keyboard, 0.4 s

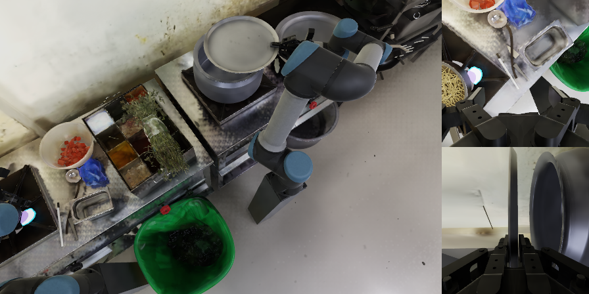R 233 900 851, -99 2 15, 2 100 0, 12. L -686 894 183, 1 100 2, 97 -1 -24, 85. Camera 1214, 0 92 39, 100 0 0

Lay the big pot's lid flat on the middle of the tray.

R> x12
